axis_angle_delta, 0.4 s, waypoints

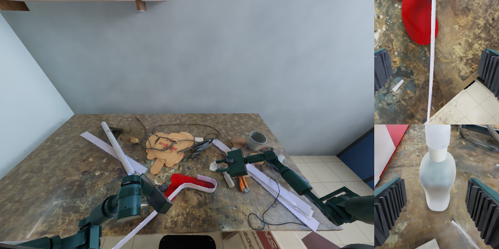R 482 -192 47, 12 81 -57, 99 -14 0, 55. L 267 115 133, 18 -15 -97, -68 -74 -1, 80. Base. Camera 55 1 775, 75 1 -66, 1 -100 0

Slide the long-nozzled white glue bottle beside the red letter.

right position: 0.2 1.6 -1.1; rotation: -0.25 0.54 0.80 0.3; gripper: 5.4
left position: 0.0 0.0 0.0; rotation: -0.84 -0.54 0.05 0.1
base: 0.0 0.0 0.0
